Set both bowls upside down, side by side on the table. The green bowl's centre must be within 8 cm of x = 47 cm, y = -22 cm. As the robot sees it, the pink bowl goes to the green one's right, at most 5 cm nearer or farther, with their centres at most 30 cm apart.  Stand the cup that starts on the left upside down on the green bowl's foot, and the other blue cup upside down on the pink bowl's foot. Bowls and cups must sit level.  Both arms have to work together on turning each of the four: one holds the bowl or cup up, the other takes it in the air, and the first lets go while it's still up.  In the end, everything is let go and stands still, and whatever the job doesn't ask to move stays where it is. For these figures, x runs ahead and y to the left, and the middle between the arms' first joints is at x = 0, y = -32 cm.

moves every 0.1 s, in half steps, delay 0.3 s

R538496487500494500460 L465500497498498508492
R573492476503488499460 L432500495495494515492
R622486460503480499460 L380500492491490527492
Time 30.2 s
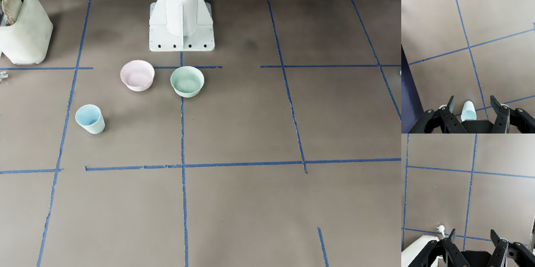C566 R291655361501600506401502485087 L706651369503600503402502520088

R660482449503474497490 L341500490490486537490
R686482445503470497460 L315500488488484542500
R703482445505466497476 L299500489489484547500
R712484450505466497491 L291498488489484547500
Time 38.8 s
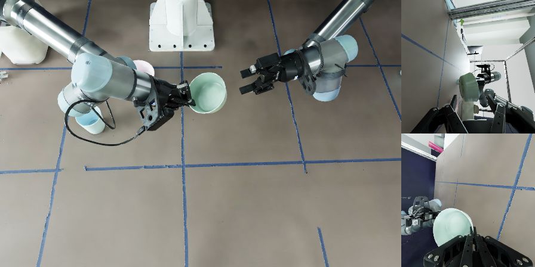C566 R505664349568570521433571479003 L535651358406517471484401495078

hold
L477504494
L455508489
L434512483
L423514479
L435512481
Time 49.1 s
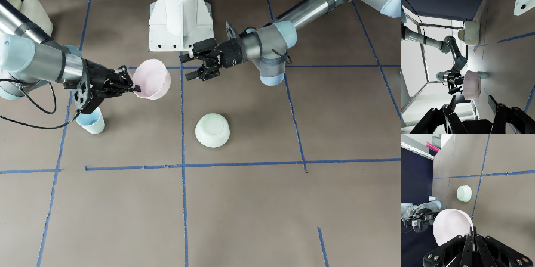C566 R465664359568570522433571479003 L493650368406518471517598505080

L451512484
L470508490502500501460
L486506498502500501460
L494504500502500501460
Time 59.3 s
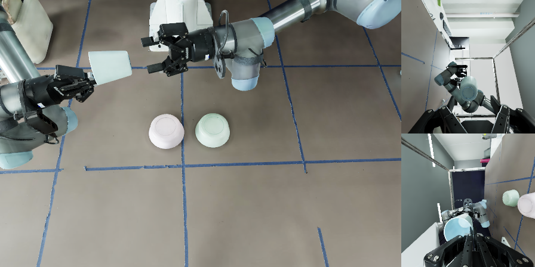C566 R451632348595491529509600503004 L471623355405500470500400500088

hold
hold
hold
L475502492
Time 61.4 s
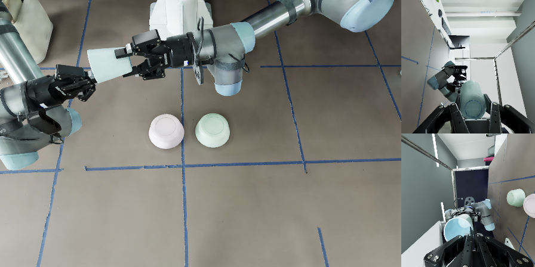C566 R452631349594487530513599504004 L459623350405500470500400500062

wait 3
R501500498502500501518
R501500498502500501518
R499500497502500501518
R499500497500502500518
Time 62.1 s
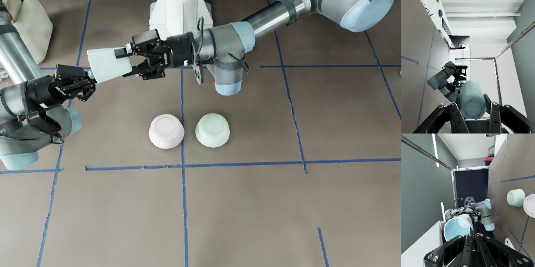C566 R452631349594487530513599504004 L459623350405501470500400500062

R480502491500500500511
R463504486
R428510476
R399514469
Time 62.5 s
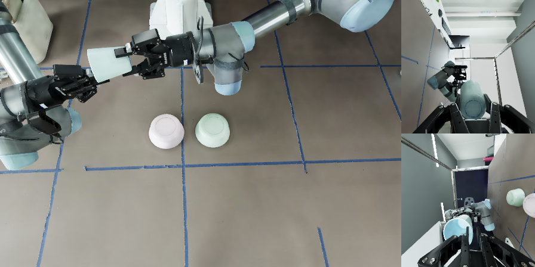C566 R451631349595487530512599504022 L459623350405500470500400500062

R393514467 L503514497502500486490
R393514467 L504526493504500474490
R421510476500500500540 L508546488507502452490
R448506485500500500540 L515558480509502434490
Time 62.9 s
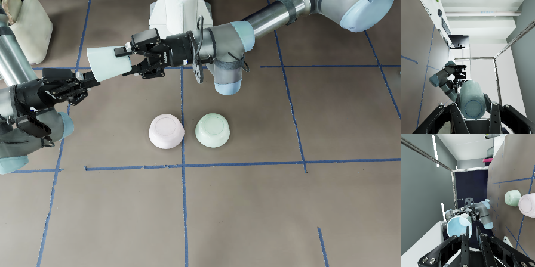C566 R444632346595487530512599504022 L458623350405500470500400500062

R471504493500500500540 L520568477511504422490
R487502496500500500540 L523574476513504414490
R494500498500500500540 L526576477515506410490
R498500499500500500532 L528578478515506408490
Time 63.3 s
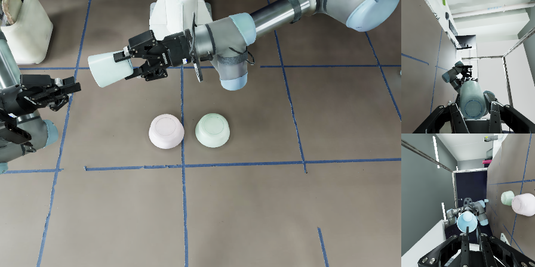C566 R434634343595487530512599504027 L459628349406517471483402497062

R500500500500500500518 L528578478516508406490
R500500500500500500518 L528574478517510409490
R500500500500500500512 L528572478517512409490
L530572478519512409490
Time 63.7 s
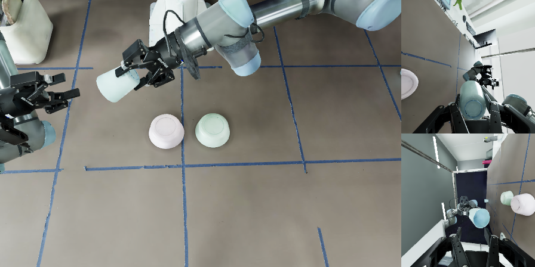C566 R432634342595487530512599504064 L461637347419552475448415493062

L530572478521512410490
L532574481521514410490
L535580482522514413490
L539582483524514415490
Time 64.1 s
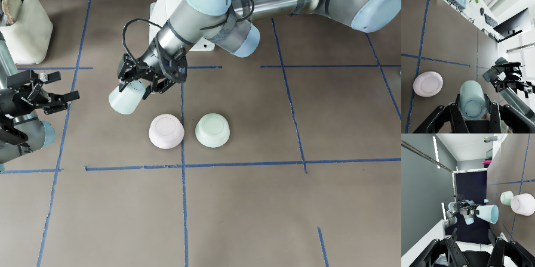C566 R432634342595487530512599504080 L464647344444581482419442491062

L540584486520512425490
L541584490519510435490
L530562497513508454490
L521542501510504470490
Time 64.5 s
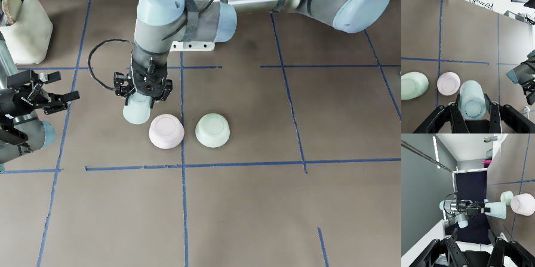C566 R432634342595487530512599504080 L468657342476597493403476493062

L513522500506502483490
L506510500502502492490
L503506499
L500502500
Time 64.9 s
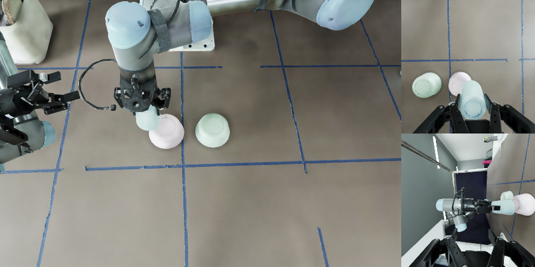C566 R432634342595487530512599504080 L472665341498600499400497495062

hold
hold
hold
hold
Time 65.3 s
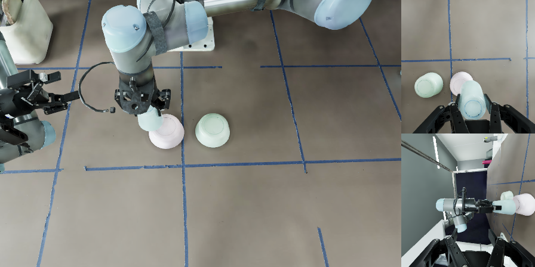C566 R432634342595487530512599504080 L472666341500600500400500496062

L521512499503498499490
L544524500
L563542500504500499490
L577554498
L563554495
L546552496
L528540497
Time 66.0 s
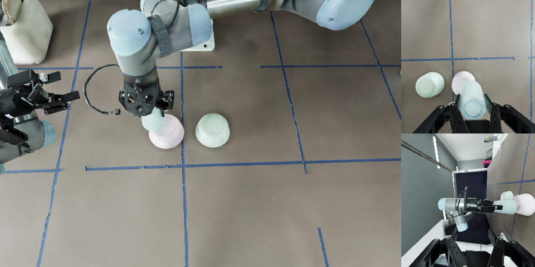C566 R432634342595487530512599504080 L476669342501600501400501496062

L516528495
L511520497
L507514498
L506508500
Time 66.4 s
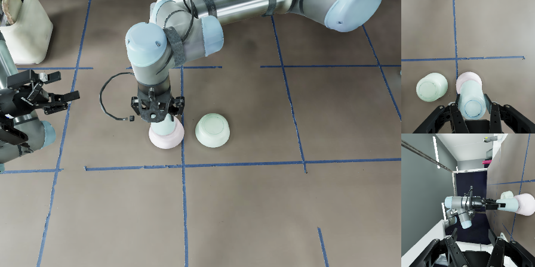C566 R432634342595487530512599504080 L481674341500600502400500496062

L504506499
L504506499
L504504499
L502504501
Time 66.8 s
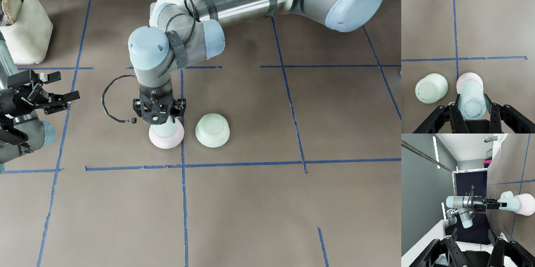C566 R432634342595487530512599504080 L482676341500600502400500496062

L502502501
hold
hold
hold
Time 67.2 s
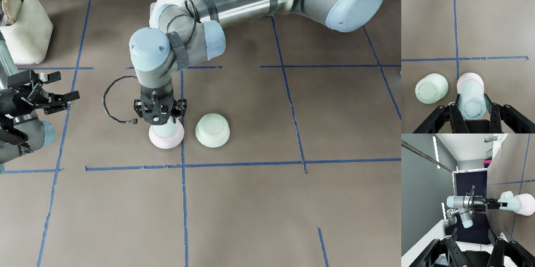C566 R432634342595487530512599504080 L482677341500600502400500496062

L498498499502500501519
L498496499502500501519
L498470499502500501519
L499440497500500500519
L526414498500500500472
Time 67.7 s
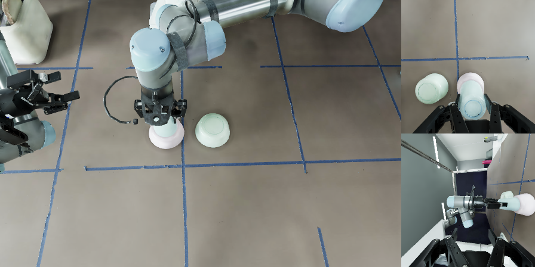C566 R432634342595487530512599504080 L482677341500600502400500496062

L552396500500502500460
L606412505503504499460
L656434511504506499460
L691454514506508500464
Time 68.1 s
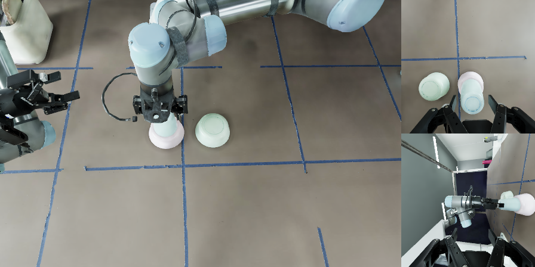C566 R432634342595487530512599504080 L483672341500600503400501496080

L713466519508510501479
L722474522508510501493
L728476524508510501494
L728480529508510501500
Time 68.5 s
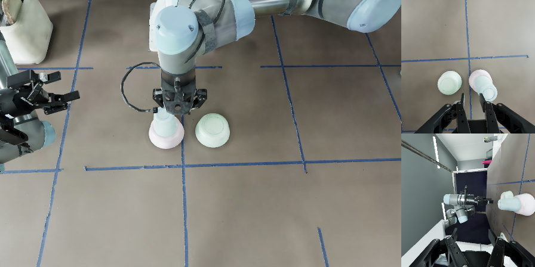C566 R432634342595487530512599504080 L499663343501600505400501499041

L730480529508510501500
L729482533508510501500
L728484535508512501500
L730484537508512501500
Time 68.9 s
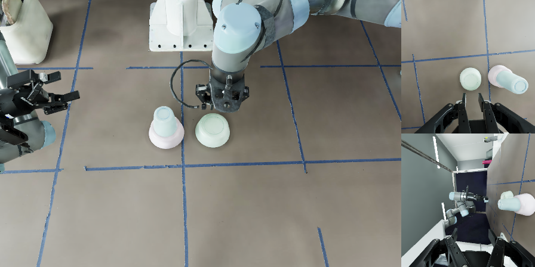C566 R432634342595487530512599504080 L526661345501600509400500503034

L729486539508512501500
L728488543508510502500
L727488545508510502500
L727490547508510502500
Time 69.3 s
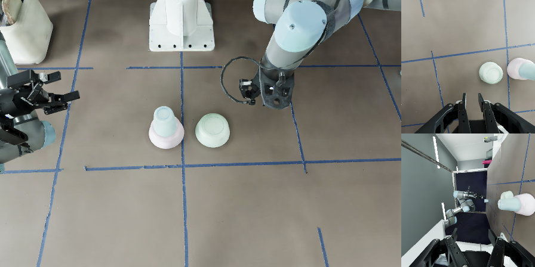C566 R432634342595487530512599504080 L553659350501599512400500508034

L726490549506510502500
L725492551508510502500
L724494555508512502500
L724496556508512502500
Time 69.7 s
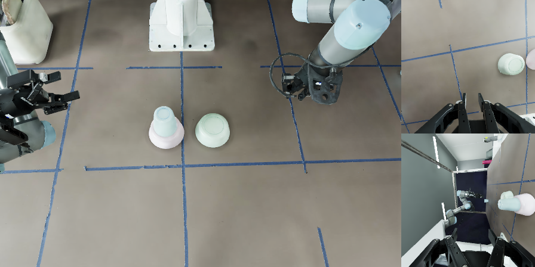C566 R432634342595487530512599504080 L581658355501599516401499512034

L723496558508512502500
L722498560508510502500
L722500562508510502500
L720500566508510502500
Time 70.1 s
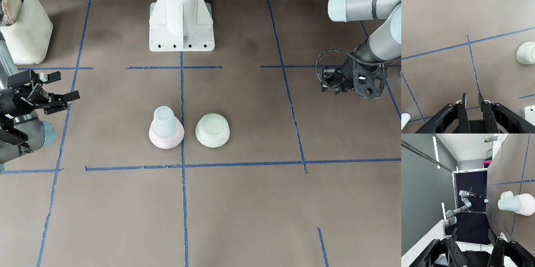C566 R432634342595487530512599504080 L608658361501598519401498517034

L720502568508510502500
L721506570508510502500
L720506572508510502500
L720508574508510502500
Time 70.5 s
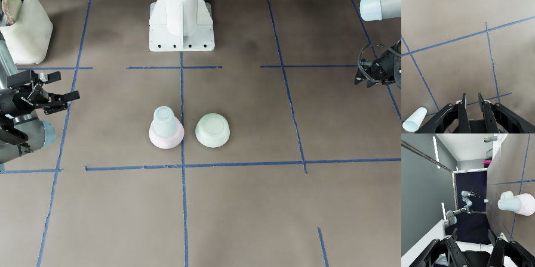C566 R432634342595487530512599504080 L635658368501597522402496521034

L719510576508510502500
L718512580508510502500
L717512582508510502500
L717514584508510502500
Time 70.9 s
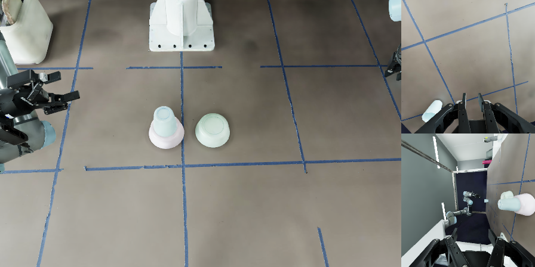C566 R432634342595487530512599504080 L661659377501597526403494525034

L716514586510510503500
L715516589510510503500
L714516591510510503500
L710526592510510503500
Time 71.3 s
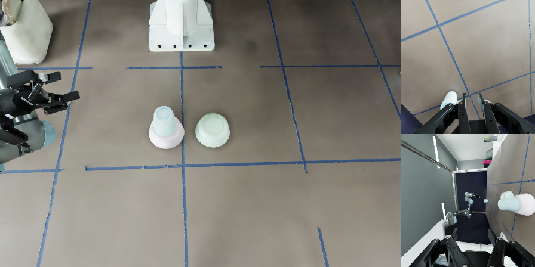C566 R432634342595487530512599504080 L687660386501596529405492529034

L705536593510512503500
L667558576508510502500
L628578559508510502500
L582566539506506502500
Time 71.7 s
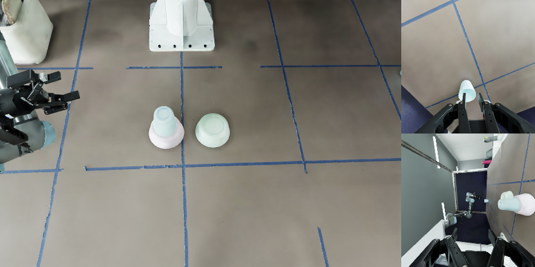C566 R432634342595487530512599504080 L713662396501595532406490533034

L548548522
L526528511
L511514504
L506506502
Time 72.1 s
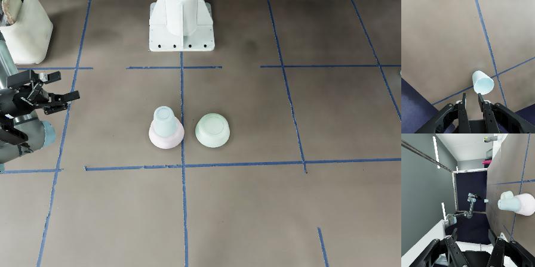C566 R432634342595487530512599504080 L730670404501594535407488536034

L502504501
hold
hold
hold
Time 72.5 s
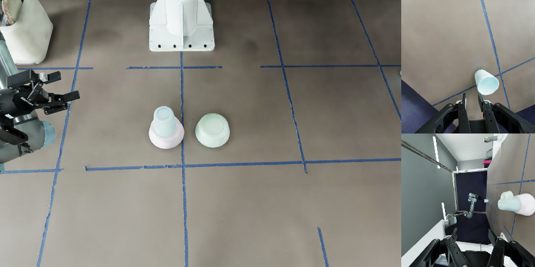C566 R432634342595487530512599504080 L732673405501593536408487536034

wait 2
L476506496500502500500
L452514493502504501500
L449538500
L455558510
L470572520
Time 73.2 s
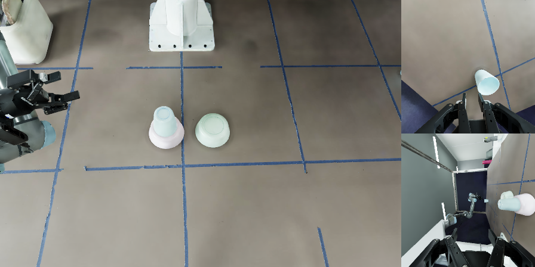C566 R432634342595487530512599504080 L732673405502593536408487537034

L482580528
L491568527
L497552522
L499530515499500502466
